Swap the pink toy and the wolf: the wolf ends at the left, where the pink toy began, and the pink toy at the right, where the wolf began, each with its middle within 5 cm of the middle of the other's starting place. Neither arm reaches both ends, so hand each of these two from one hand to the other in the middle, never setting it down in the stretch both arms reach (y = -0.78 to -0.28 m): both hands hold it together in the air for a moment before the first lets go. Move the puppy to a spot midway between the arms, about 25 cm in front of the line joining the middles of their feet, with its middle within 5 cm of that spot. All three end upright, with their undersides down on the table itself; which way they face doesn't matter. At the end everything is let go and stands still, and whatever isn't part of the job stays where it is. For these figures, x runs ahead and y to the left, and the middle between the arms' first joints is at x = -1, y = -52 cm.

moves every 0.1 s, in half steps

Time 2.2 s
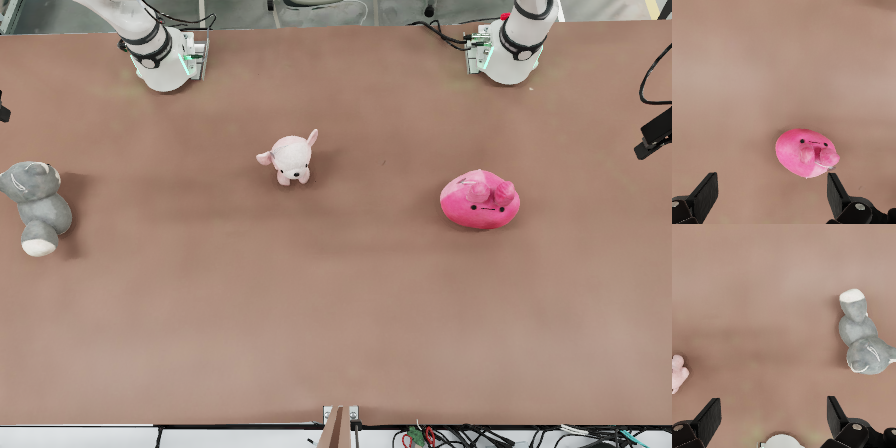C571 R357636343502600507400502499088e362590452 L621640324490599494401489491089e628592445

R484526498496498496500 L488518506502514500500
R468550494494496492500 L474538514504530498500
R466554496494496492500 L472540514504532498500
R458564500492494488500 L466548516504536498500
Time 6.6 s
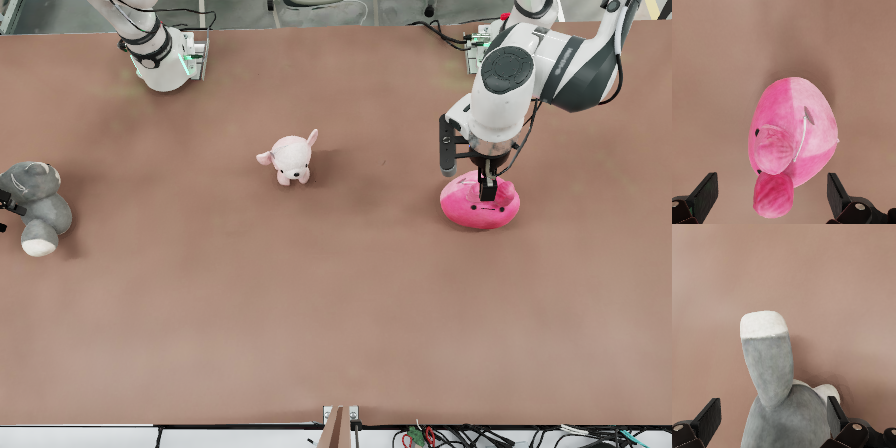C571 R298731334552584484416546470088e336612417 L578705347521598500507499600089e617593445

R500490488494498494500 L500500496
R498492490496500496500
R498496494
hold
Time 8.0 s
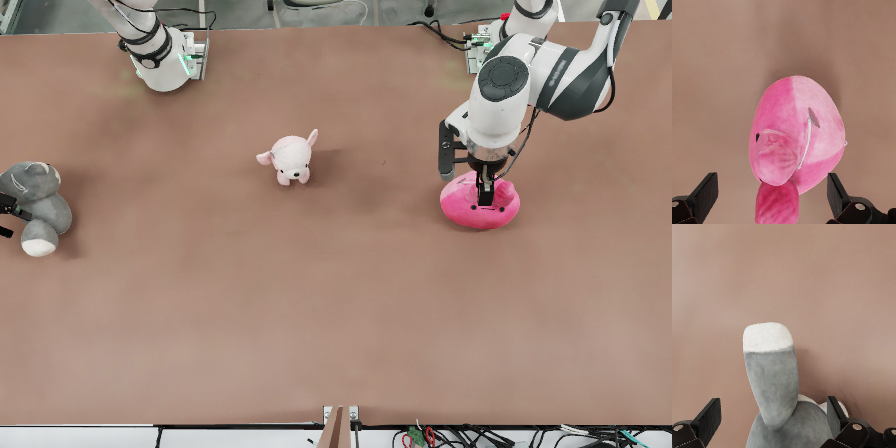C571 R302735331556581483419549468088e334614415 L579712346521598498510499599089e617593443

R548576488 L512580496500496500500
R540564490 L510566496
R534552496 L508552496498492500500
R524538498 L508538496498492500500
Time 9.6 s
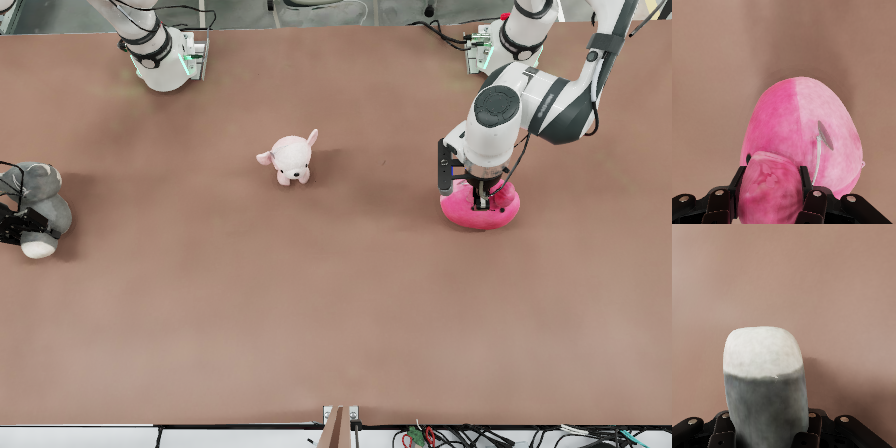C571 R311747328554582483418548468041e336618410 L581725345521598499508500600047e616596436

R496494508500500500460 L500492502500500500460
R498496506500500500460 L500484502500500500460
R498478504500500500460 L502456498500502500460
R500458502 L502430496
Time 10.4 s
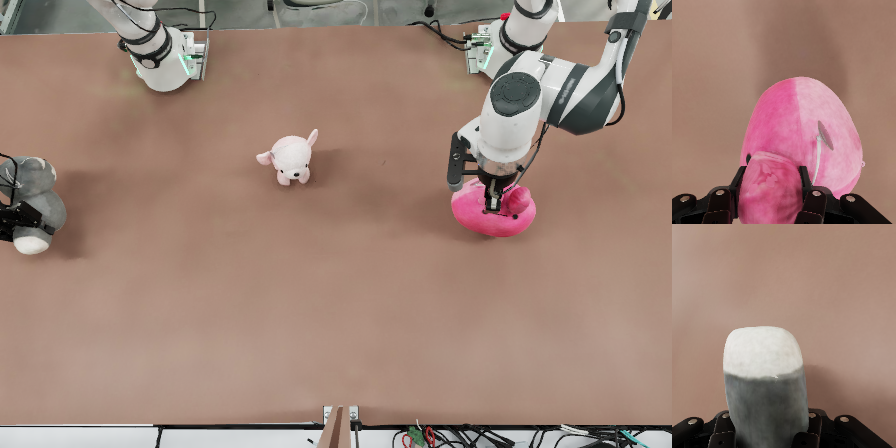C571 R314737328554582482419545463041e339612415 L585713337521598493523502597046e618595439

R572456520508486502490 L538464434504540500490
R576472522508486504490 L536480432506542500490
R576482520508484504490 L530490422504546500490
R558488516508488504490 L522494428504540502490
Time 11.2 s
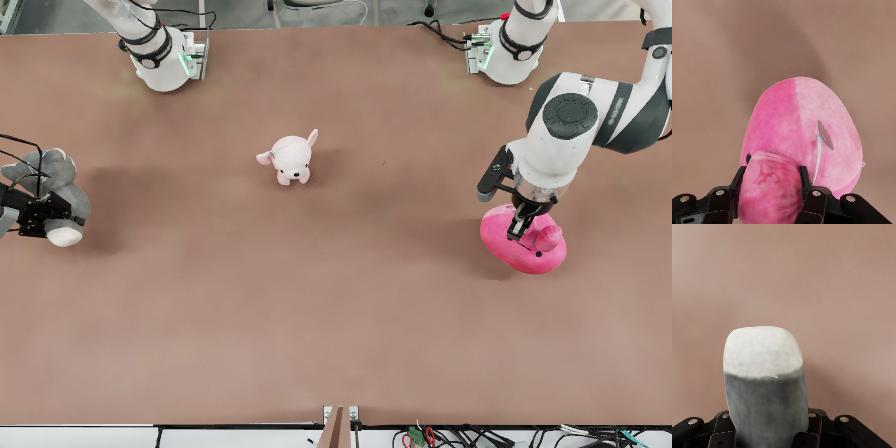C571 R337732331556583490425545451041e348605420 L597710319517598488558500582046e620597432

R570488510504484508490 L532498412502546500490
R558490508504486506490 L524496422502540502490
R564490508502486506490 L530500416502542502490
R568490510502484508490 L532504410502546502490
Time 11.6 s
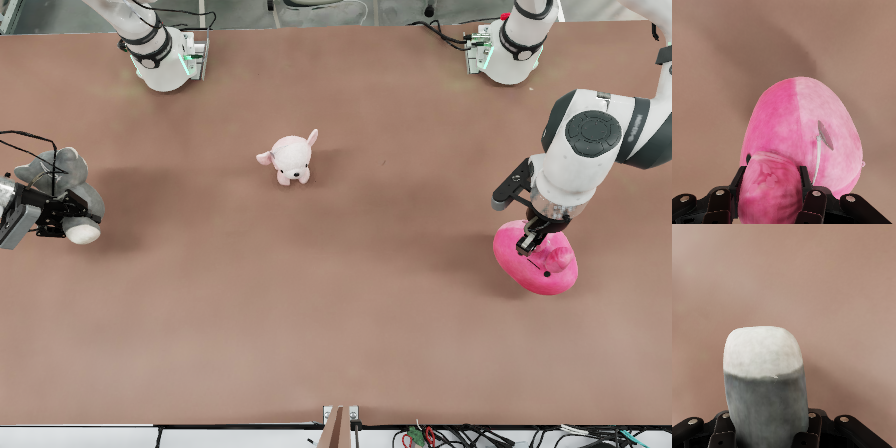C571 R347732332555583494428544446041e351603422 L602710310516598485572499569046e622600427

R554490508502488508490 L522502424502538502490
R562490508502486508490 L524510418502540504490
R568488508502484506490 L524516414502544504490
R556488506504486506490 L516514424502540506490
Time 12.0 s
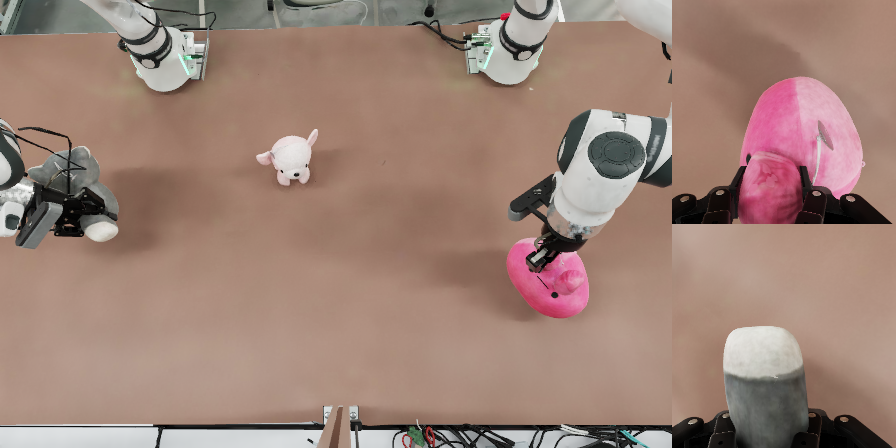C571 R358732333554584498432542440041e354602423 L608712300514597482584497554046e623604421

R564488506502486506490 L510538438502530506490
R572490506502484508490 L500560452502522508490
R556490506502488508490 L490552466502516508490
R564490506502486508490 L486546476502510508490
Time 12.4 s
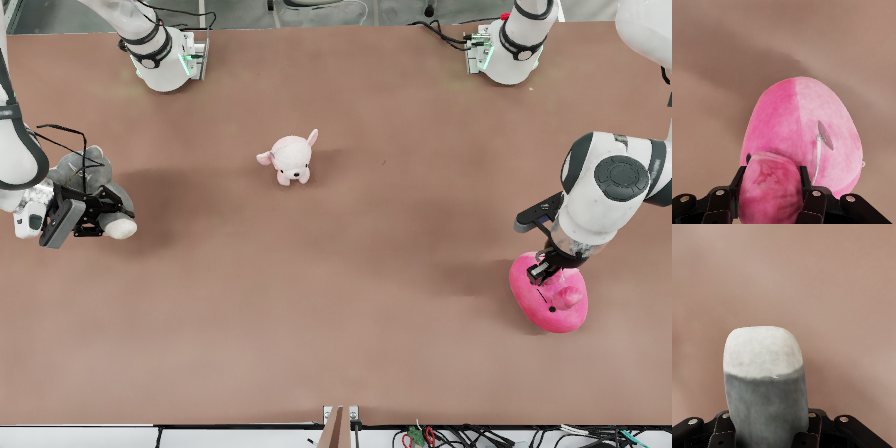C571 R368732334553585501437541434041e357601424 L610721295512598482589498546046e625608415

R570488506502486508490 L488534480500508506490
R554488504502490508490 L490516482500506504490
R562488504502488508490 L494504484500506504490
R570488504502486508490 L496498484500506504490
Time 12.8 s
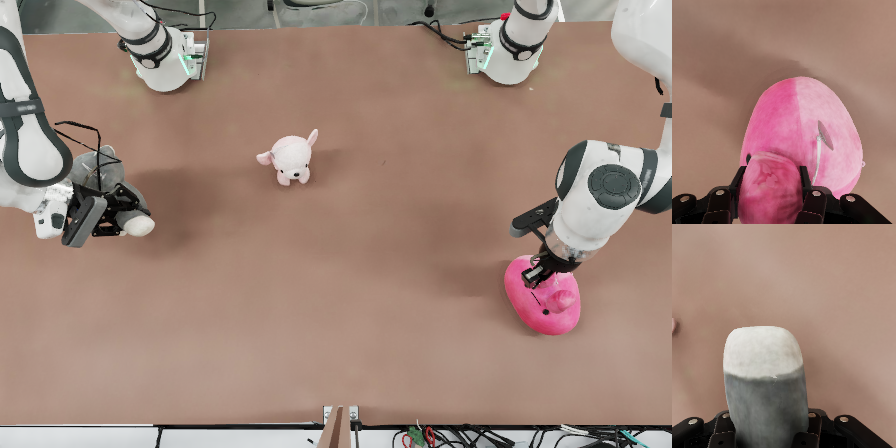C571 R378731336552585504441540429041e360600425 L609725294511598482589499546046e625610413

R554488502502488506490 L496498486500506504490
R562488502502488508490 L496498486500506504490
R570488502502486508490 L496498486500506504490
R554488500502490508490 L496498486500506504490
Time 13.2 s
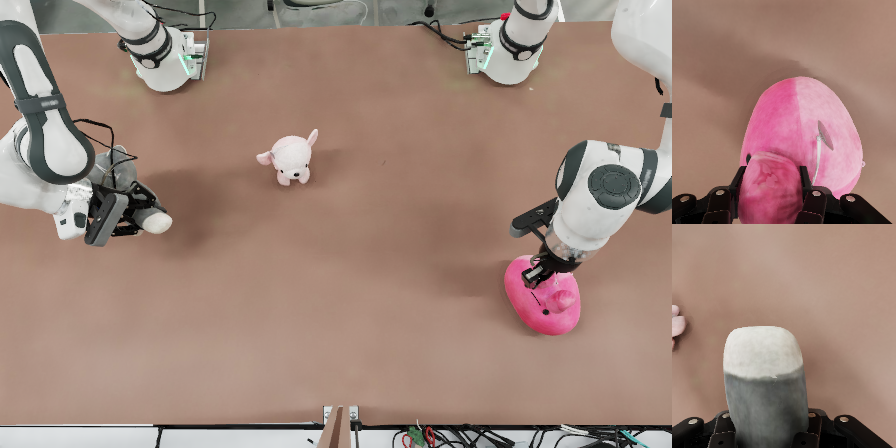C571 R388731337551586508447539425041e363600425 L609725294511598482589499545046e625610413

R564488500500488508490 L494490488500506504540
R572488500500486508490 L494484490500504502540
R554488500500490508490 L494484492500502502540
R554488498502490508490 L492458502502502502534
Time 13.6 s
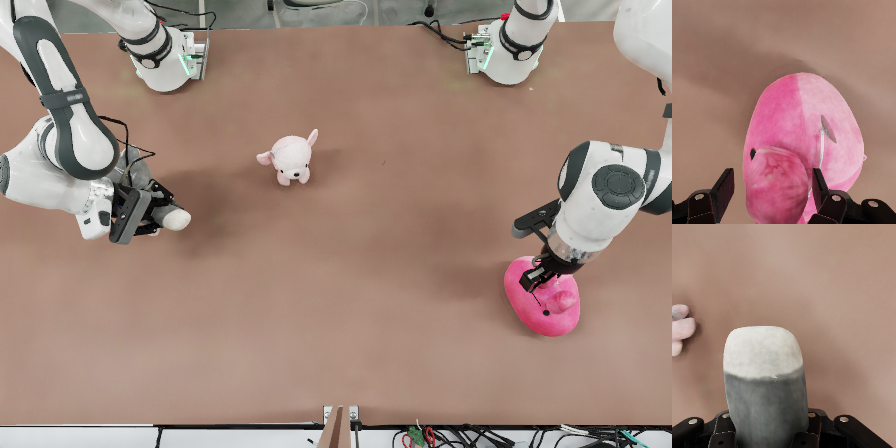C571 R399731338549586510452537421041e366600425 L609723293510598480590500544074e626610413

R552488498502490506490 L490434512502502502522
R556488496500490506490 L490410522504502502509
R542488492500494506490 L492420526
R548488490500492506490 L472426542510492504500
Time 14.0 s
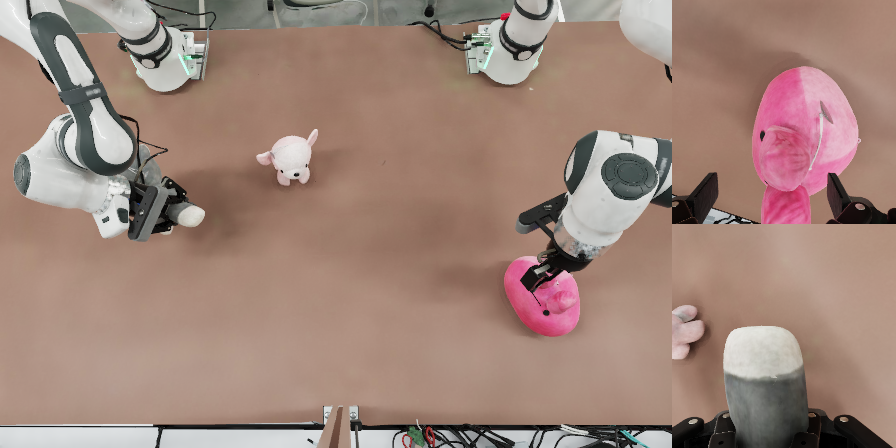C571 R406731340548587512456536418041e368600425 L608714292510597480590500544089e625608415

R554488490500490506490 L452438554516482506500
R560486488500490506490 L438448558520476508500
R570486488500488508490 L422458560524470510500
R578488486500486508490 L410468560524464512500
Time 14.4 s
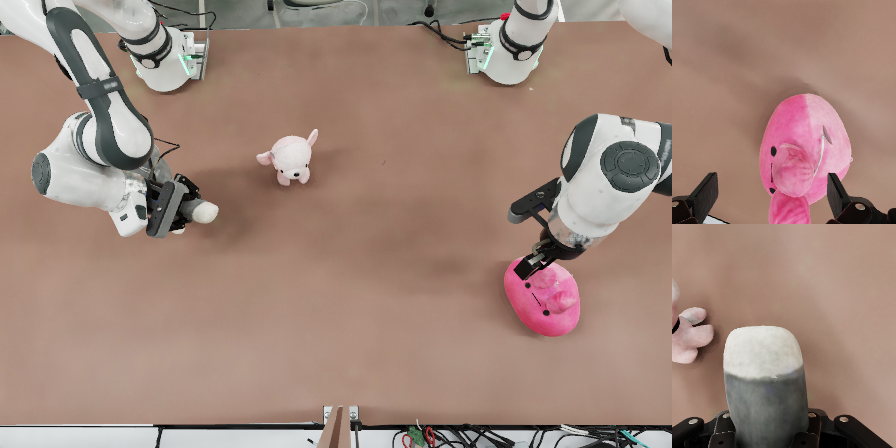C571 R415730341546587515462535414041e370600426 L600707299509599489585498552089e624605418

R570492484500488506490 L418478554522466510500
R574494482500488506490 L416486552522464512500
R574498482500488506490 L414492552524462514500
R566502480500490506490 L422498544522466514500
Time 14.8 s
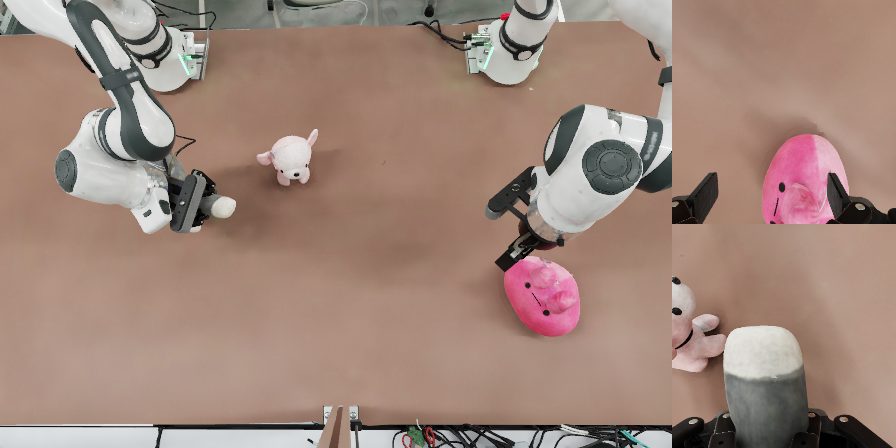C571 R425728343544588517468533411041e373600426 L589705307506600499576496565089e621606418

R574504478500488506490 L418500544524466516500
R578504478500488506490 L412504544524462518500
R572504476502488506490 L418502540522466516500
R576504476500488506490 L414502542522466516500
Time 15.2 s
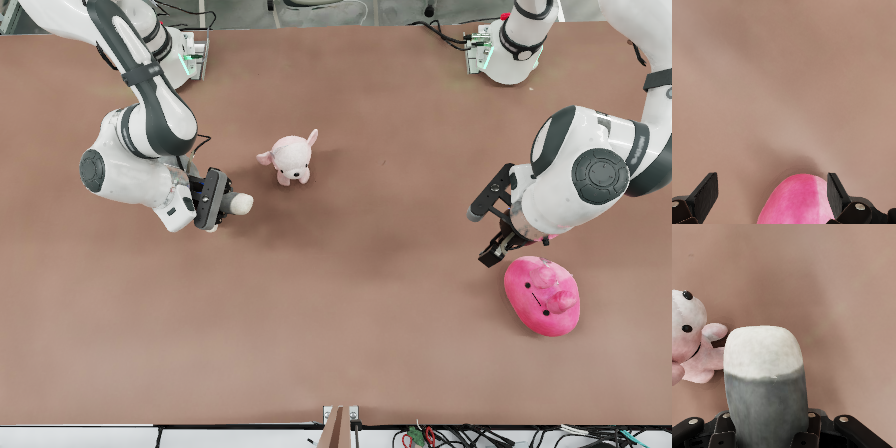C571 R435728344542589519475531409041e376601425 L579706312498600508565495576089e619607417

R580504476500488506490 L408500548522464518500
R572504478502490504490 L416498544520466516500
R578504478502488504490 L414498548522466518500
R582504480500488504490 L410496550522464520500
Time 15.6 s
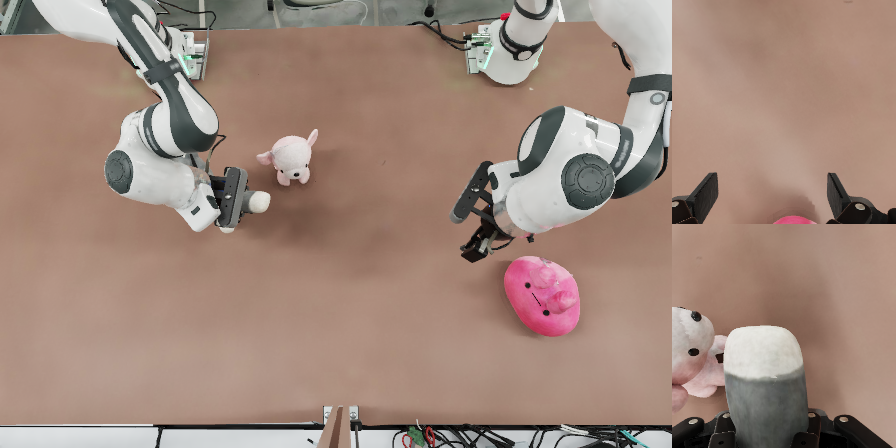C571 R445728344540589520481530406041e379603423 L567706317488598515553493585089e618608416

R572502480502490506490 L420496546520468518500
R578502482502488506490 L416498550520466520500
R582502482502488506490 L412500556520464520500
R574500482502488504490 L420502552516466518500
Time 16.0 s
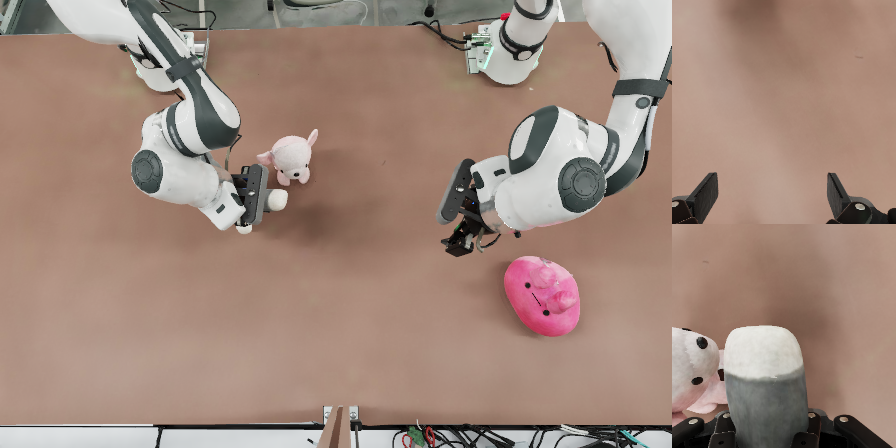C571 R455728345538590521488528405041e383606421 L556706322476595520540490591089e617608416

R580502484502488504490 L418502554514464520500
R582502484502486504490 L414500558514462522500
R572502484504490504490 L426496558514466520500
R578500484504488504490 L426494562512466520500
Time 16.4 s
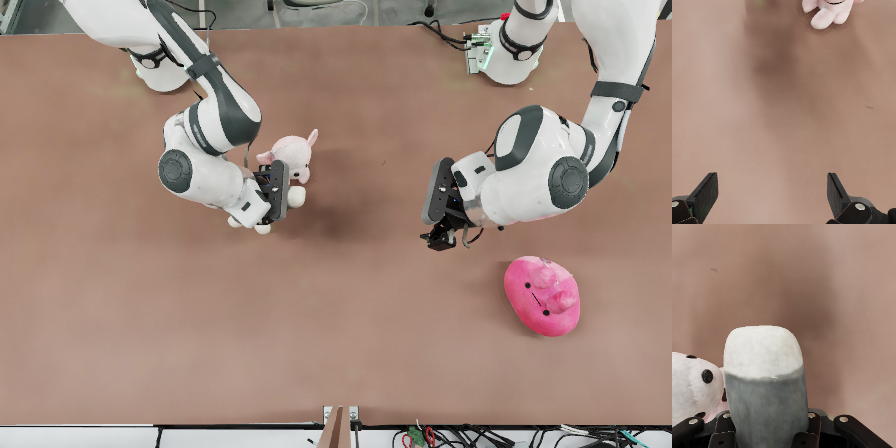C571 R465728346536590523495526404041e386609419 L544708327463590521526489596089e617607417

R582500484502488506490 L424490566512462520500
R574500482502490506490 L434490560510466518500
R580502484502488504490 L432492566510464520500
R582502484502488504490 L430492566510462520500
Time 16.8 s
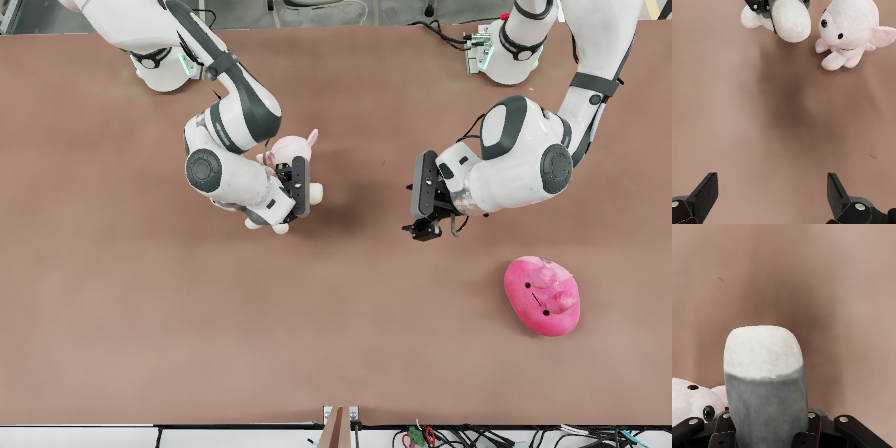C571 R476727346534591524503525403041e391612417 L532708332450585518512487598089e616605420

R572502484502490504490 L438492562508466518500
R570502482502492504490 L444492560508468516500
R562504482502492506490 L452492554506470516500
R556502482502494506490 L458490550506472514500
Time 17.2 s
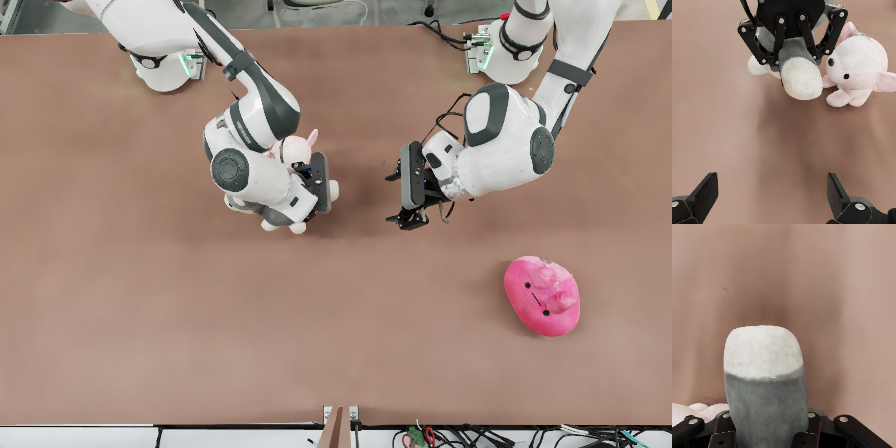C571 R485727347532591525509524403040e395616415 L522708338440579512499485599089e615603423

R550502482504494506490 L466492546504476512500
R542502480504496504490 L472492542504482510500
R530504480 L484490534502488506500
R526504478 L488490530502490504500
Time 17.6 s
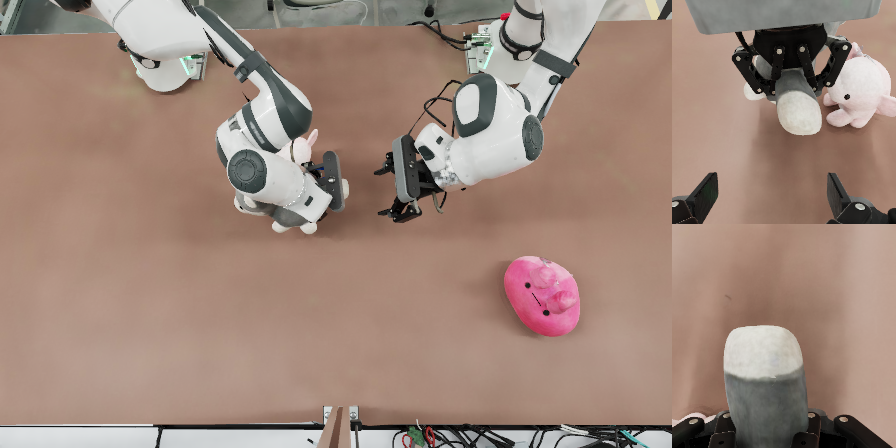C571 R490727347532591527513524404040e397619413 L517709341435576508492483598089e615602425

R522504480502500506490 L490490526502490504500
R524502484502500506490 L486490526502490506500
R528502486502500506490 L484492528502490506500
R528502486 L484492530500492506500
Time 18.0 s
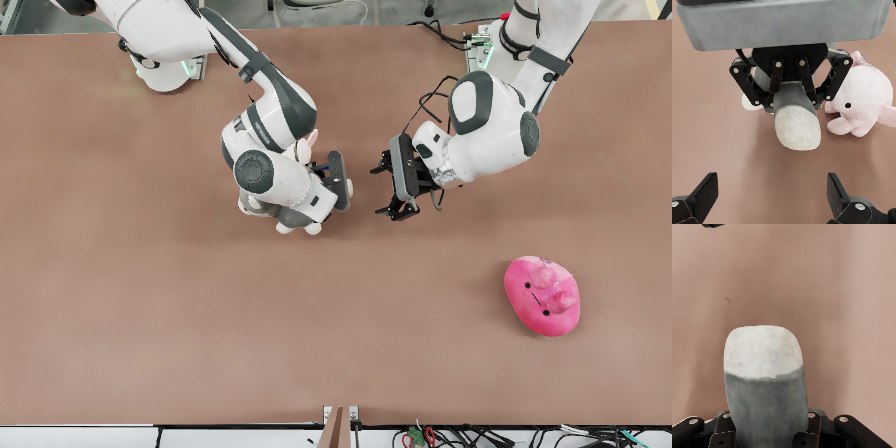C571 R493727347531591527515523404040e399621413 L515709342433574506488482598089e614602426

R526502484504500506490 L488492528500492504500
R518502482504502506490 L494492526500494504500
R512504480504502504490 L498490524
R508504480502504504490 L502490522
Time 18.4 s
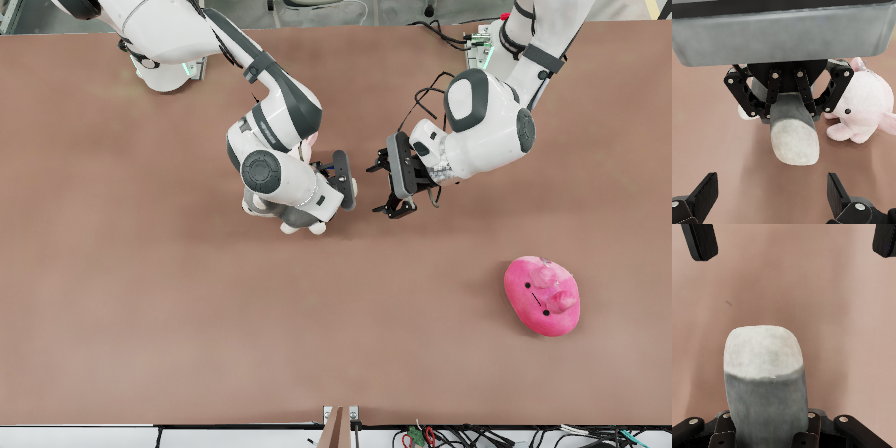C571 R495727347531591527516523404040e400622412 L514709343432574504486482597089e614601426

R506504482502504504490 L502490520
R506502482502504504490 L502490520
R506502482502504504490 L502490518
R506500484502504504490 L502492514
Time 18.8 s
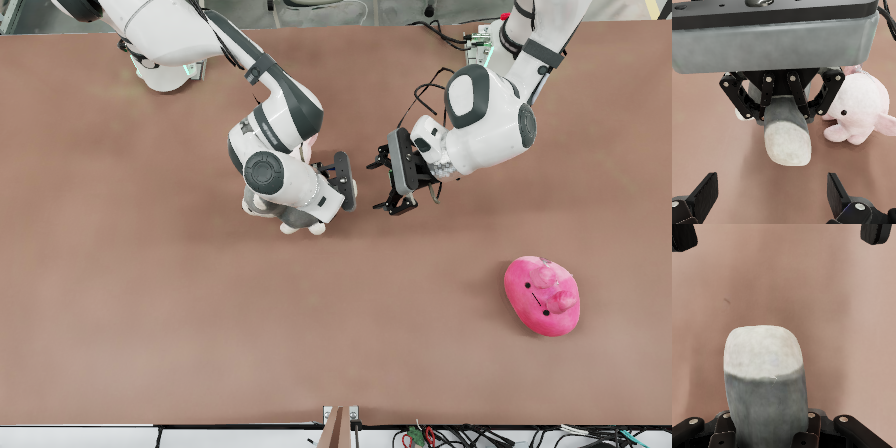C571 R494728347529592527515524404040e400623412 L514708345432573504486482597089e614600428

R508496482 L502496508
R506492484
R504490490
R502492496 L498504496
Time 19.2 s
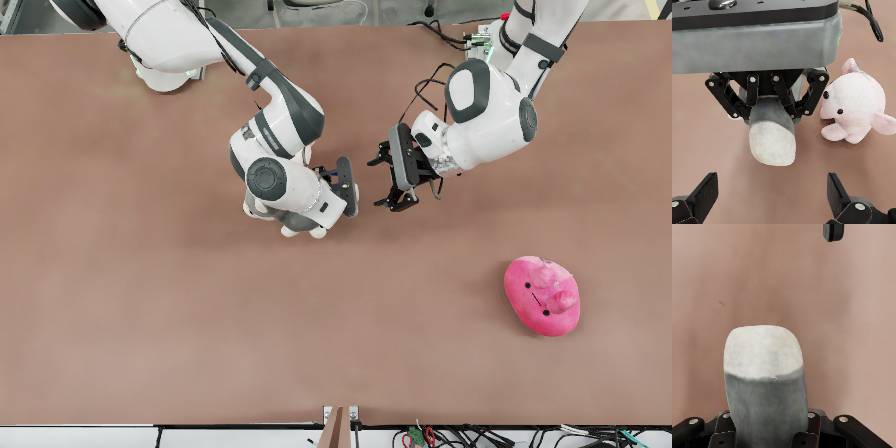C571 R495728345529592528513525404040e400625410 L514707346432573503486482597089e614599430

R500496502 L498502494
R500498506 L496502494
R498500506 L496502494
R498500504 L496502494
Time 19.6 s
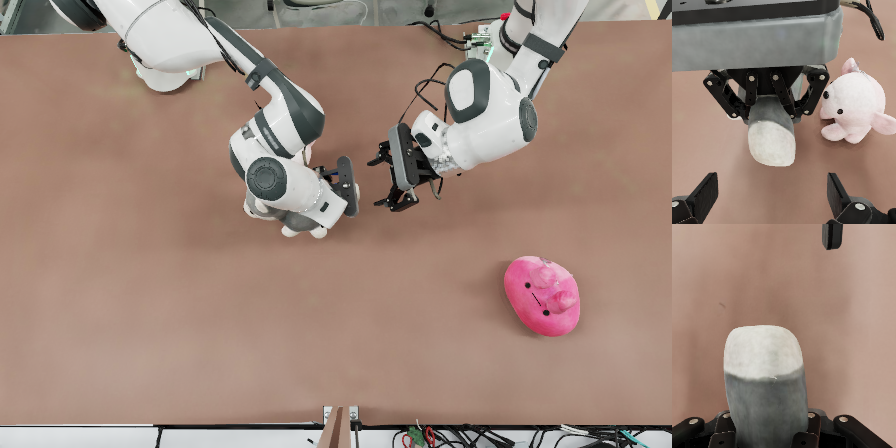C571 R496727345529592528514525404040e400625410 L514707346432573503486482597089e614599430

R496500504 L496502494
R496500504 L496502494
R496500504 L496502494
R496500504 L496502494
R496502504 L496502494
R496500504 L498500496
R496500502
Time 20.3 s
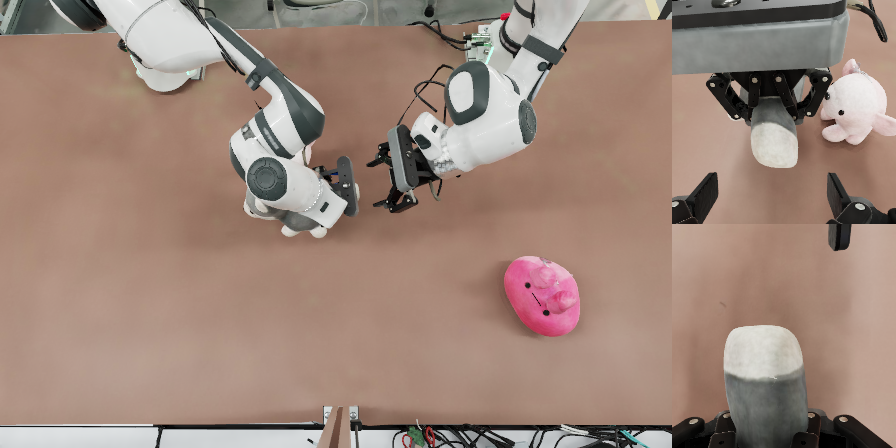C571 R496728345529592528514525404040e400625410 L514708345432573503486482597089e614600429

hold
hold
R498496500
hold
hold
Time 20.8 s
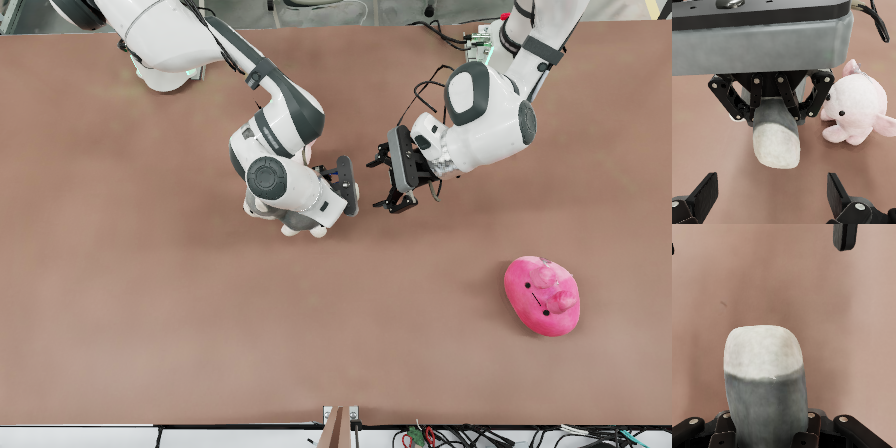C571 R495727345529592528514525404040e400625410 L514707345432573503486482597089e614600429

hold
hold
hold
R500502496
R500502496
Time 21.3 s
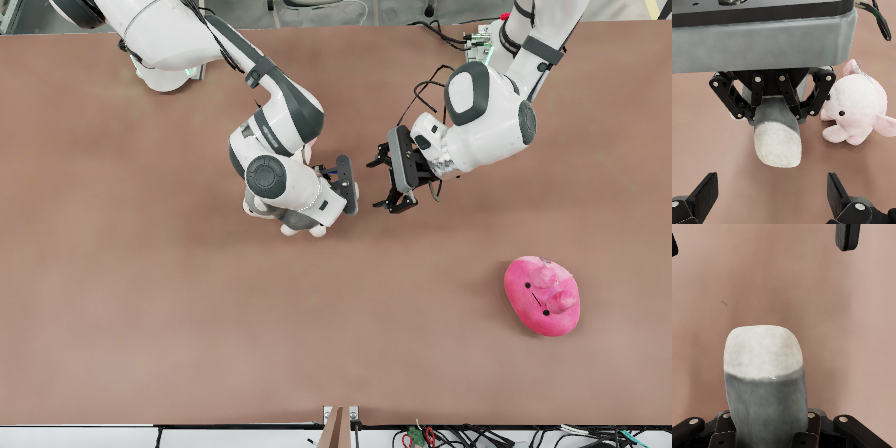C571 R495727346529592528514525404040e400625410 L514707345432573503486482597089e614600429

hold
hold
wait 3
L482524498498508502500
L466544496498516506500
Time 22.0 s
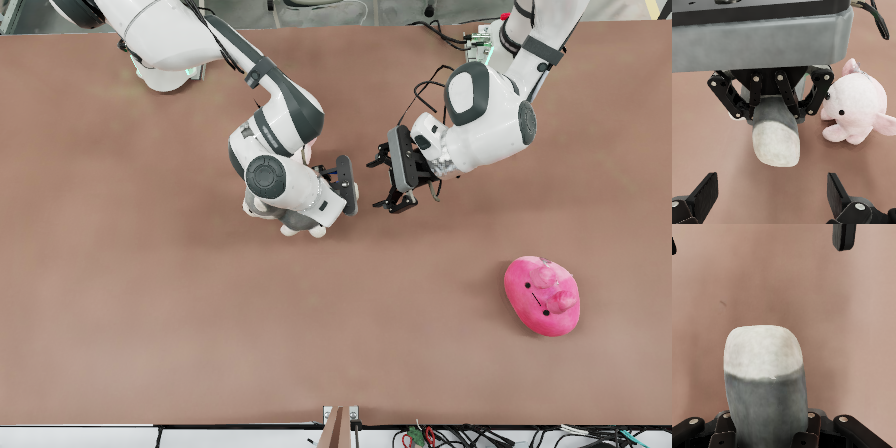C571 R495727345529592527513525404040e400625410 L514708345432573504487483598089e614600428

L460550496498516506500
L450554494500512506500
L448550492502508506500
L448542492
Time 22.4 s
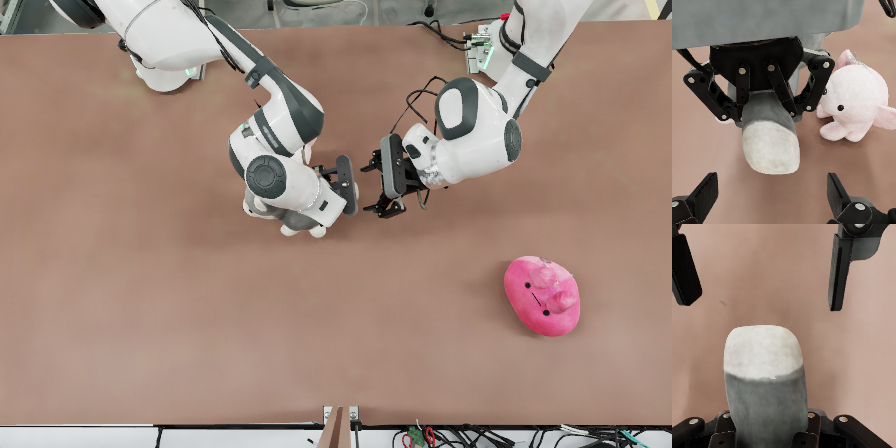C571 R495727345529592527513524404040e400625410 L509715346430571508494482598089e612604422

L454534492
L460528492
L466522492
L470520494
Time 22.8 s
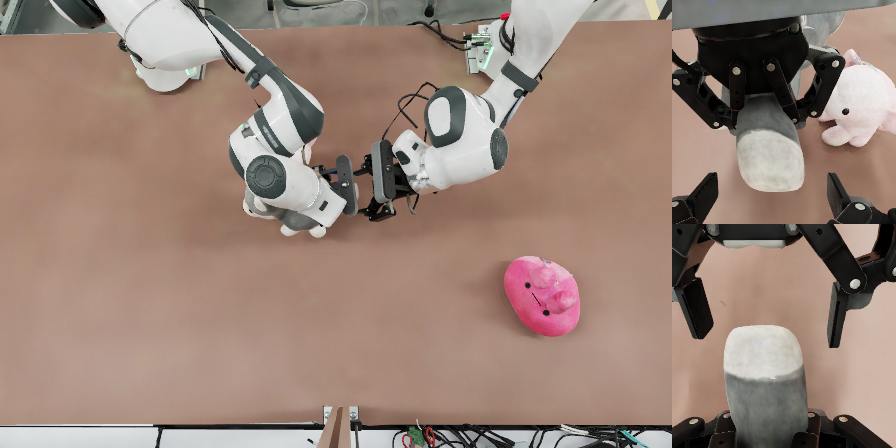C571 R495727345529592527513524404040e400625410 L505719346430571509495482598089e610608418

L474518494
L474518494
L474518494
L478516494
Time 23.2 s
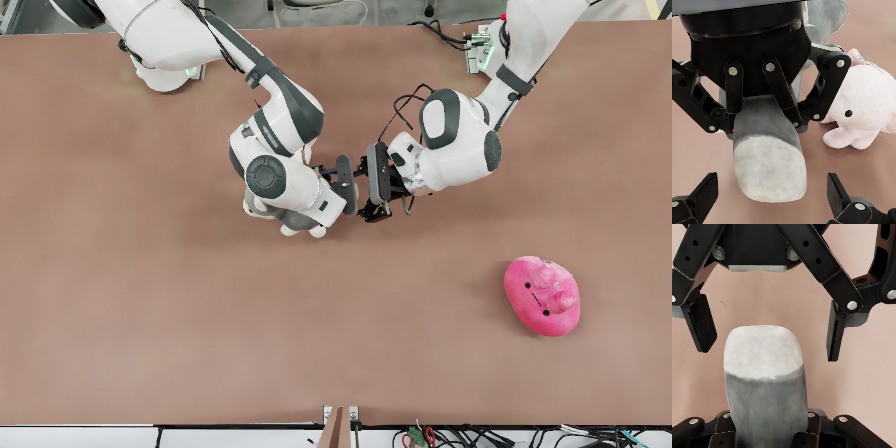C571 R495727345529592527513524404040e400625410 L503721346430571509495482598089e609609417

L482514494
L486510494
L488506494
L488506494
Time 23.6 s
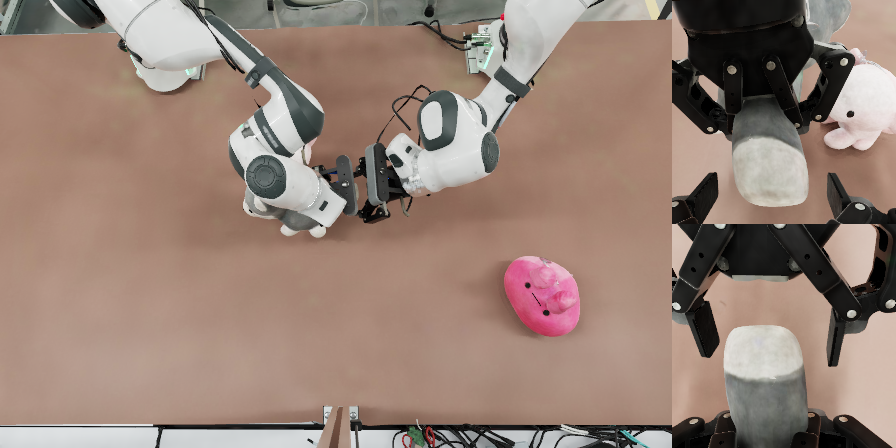C571 R495727345529592527513524404040e400625410 L502722346430571509495482598089e609610416

L488506494
L488506496
L490504498
L494502500
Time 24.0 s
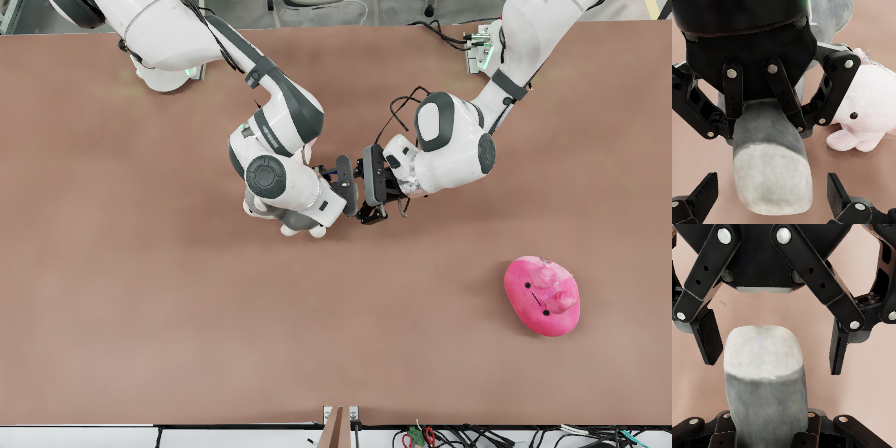C571 R495727345529592527513524404040e400625410 L501722345430571509495483598089e609611415

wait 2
L502498500
L504498500
L504498502
L504498502
L504498502
L504498502
L504498502
L504498502
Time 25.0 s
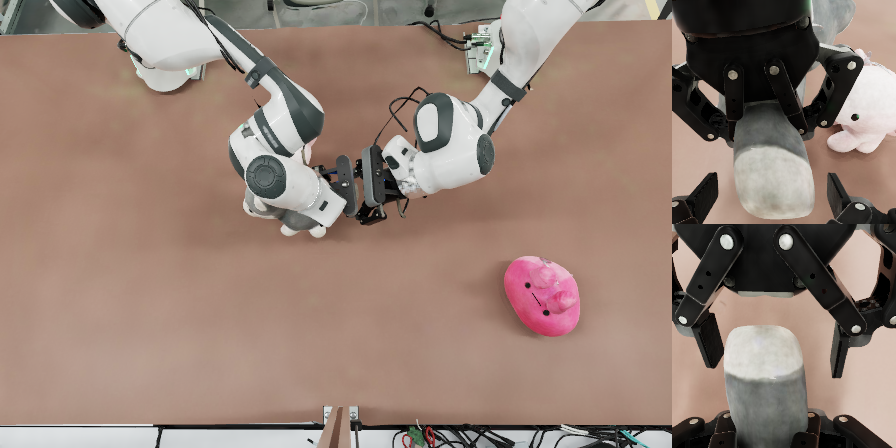C571 R495727345529592527513524404040e400625410 L500723345430571509495483598089e609611415

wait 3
L502498504
L502498504
hold
hold
L502498502500502500460
L502500502500502500460
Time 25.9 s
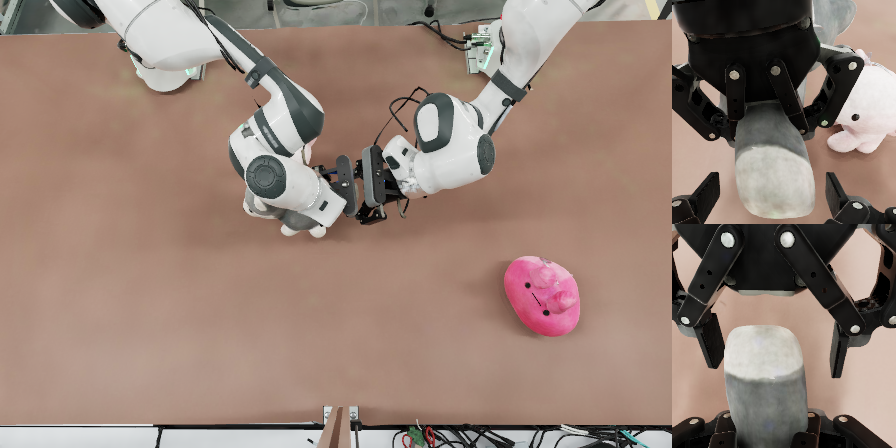C571 R495727345529592527513524404040e400625410 L500722345430571509495483598079e609611415

L502500502500502500460
L502500504500500500460
L502500502500500500460
R504500504 L502500500500500500460
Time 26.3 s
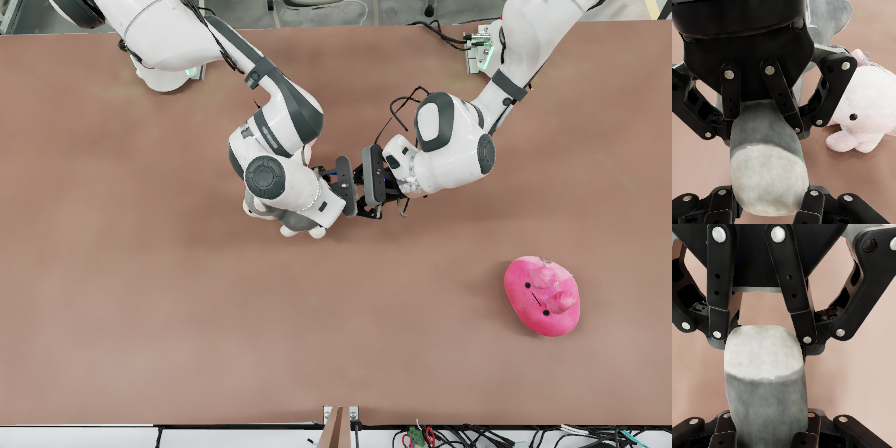C571 R495727345529592527513524404040e400625410 L500722345430571509495483598044e609611415

R504500504 L502502500500500500460
R504500504 L500502500500500500460
R502500504 L500502500500500500460
R502500502
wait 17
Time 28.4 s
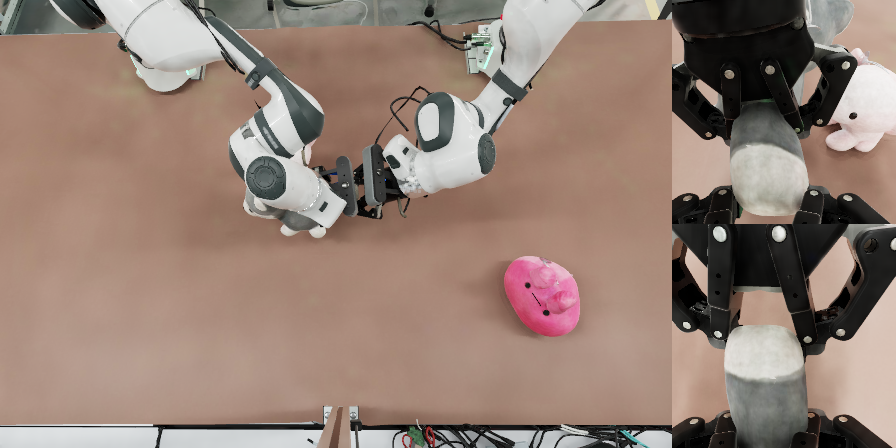C571 R495728345529592527513525404040e400625410 L501722346430571509495482598043e609611415

R502498502500500500540
R502498502500500500540 L500500498
R502498502500500500540
R498500500502502500540
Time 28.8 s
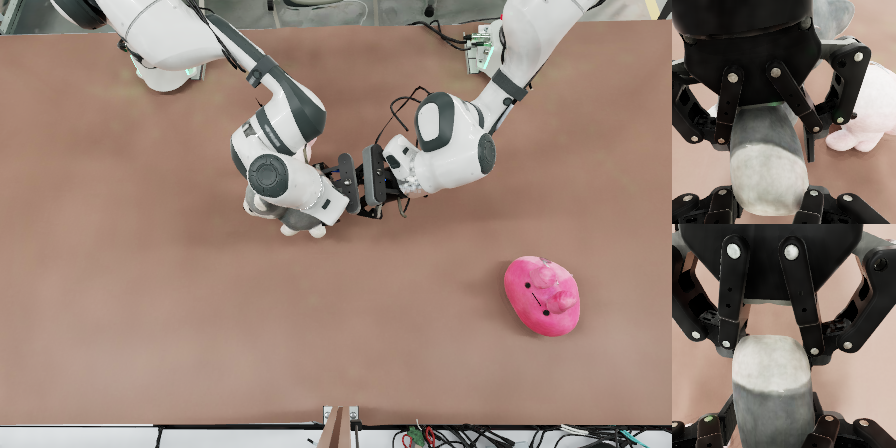C571 R497727346529591528515524404068e400625410 L501722346430571509495482598043e609611415

R484486490502502502527
R472472480500504502514
R466446472
R460424468
